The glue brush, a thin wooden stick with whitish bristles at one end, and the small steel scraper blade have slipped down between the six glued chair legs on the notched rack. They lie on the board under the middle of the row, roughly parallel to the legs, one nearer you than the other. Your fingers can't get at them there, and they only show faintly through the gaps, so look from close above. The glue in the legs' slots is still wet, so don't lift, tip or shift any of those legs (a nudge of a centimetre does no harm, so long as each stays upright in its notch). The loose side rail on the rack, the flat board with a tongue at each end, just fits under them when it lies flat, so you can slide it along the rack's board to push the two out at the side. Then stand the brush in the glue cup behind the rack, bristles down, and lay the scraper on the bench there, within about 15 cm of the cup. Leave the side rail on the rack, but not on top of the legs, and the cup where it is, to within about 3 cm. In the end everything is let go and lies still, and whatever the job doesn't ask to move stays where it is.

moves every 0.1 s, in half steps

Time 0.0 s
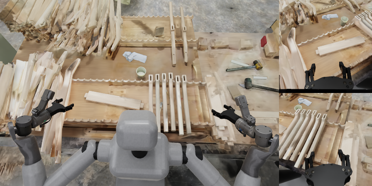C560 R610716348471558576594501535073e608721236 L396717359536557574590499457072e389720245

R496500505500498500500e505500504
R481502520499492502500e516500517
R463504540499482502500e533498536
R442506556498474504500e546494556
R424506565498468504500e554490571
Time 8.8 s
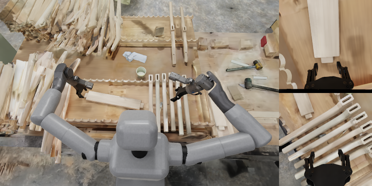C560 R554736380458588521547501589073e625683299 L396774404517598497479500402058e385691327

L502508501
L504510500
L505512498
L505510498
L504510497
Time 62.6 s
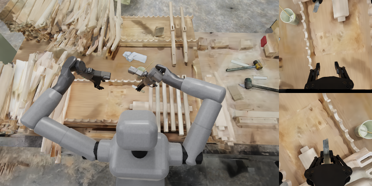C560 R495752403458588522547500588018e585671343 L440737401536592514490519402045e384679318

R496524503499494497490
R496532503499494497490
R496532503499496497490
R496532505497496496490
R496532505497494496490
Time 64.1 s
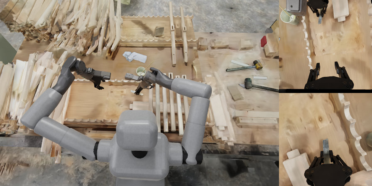C560 R492772407462591513532499595018e574679351 L440737401536592514490519402045e384679318

R496530503497496496490
R497526501
R500522500
R501520498
R502520501
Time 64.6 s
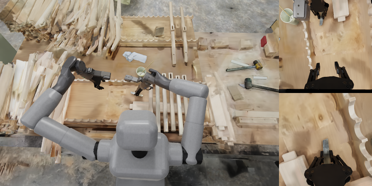C560 R492778407463592512530500595018e571682352 L440737401536592514490519402045e384679318

R500514500
R500506500
R500502500500500500517
R500502500500500500517
R500502500500500500514
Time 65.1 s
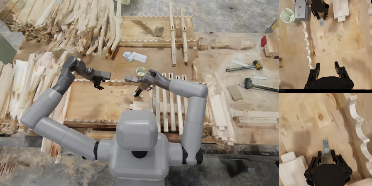C560 R492779407463592512530500595032e571683352 L440737401536592514490519402045e384679318

hold
hold
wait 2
R504462500
R509424500
R513412502
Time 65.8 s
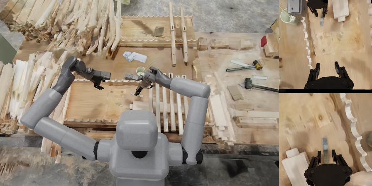C560 R493771407463592512530500595033e573679350 L440737401536592514490519402045e384679318

R518424500501502503500
R538440496503508504500
R552444494503514504500
R573442491502520505500
R585434490503522508500
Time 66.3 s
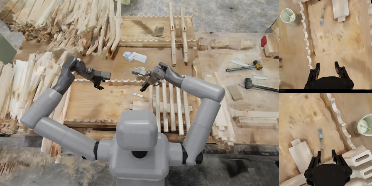C560 R506756406462591518541500591033e586671342 L440737401536592514490519402045e384679318

R593432492505524507500
R594432490504524506500
R594432490504524506500
R594432490504524506500
R588438489504522506500
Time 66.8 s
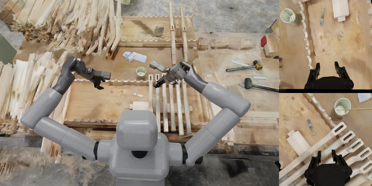C560 R527741404462588528558499581033e604668327 L440737401536592514490519402045e384679318

R581440493504520506500
R547464494502512505500e525492459
R512486497e504490482
R498500495
R497500496
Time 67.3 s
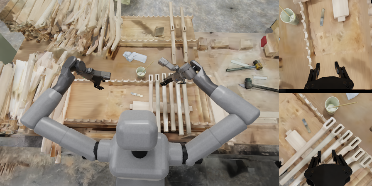C560 R538734404462587533565500576033e610667318 L440737401536592514490519402045e385678319

R497500496
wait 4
L509504504e505496509
L529516518496504503500e522488533
L559536533492508507500e547482568
L596560540489512508500e573488598
L632582535486516506500e592502612
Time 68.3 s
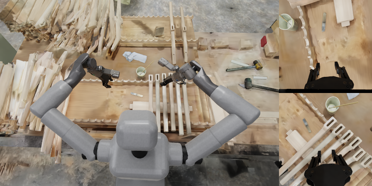C560 R538734403462587532565500576033e610667318 L455745407533594507484513402045e394677332

L659600522483520503500e608522617
L674610503481520498500e612542608
L671606483482518496500e606554589
L643588472485516495500e587552563
L592554476489510495500e556536536
